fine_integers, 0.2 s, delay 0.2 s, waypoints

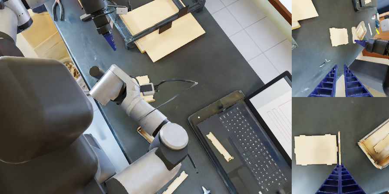R 291 31 53, 31 -13 -94, -41 -91 -1, 3. L 340 252 149, -3 -75 -66, -35 -61 71, 17. Camera 159 -212 1043, 17 24 -96, 81 -59 0
29056,3081,5350,29646,-6313,5181,252,34029,25169,14911,22622,-4294,1494,1729

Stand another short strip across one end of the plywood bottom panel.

29314,3199,3167,29701,-6350,5215,0,34015,25173,14906,22617,-4276,1486,1638
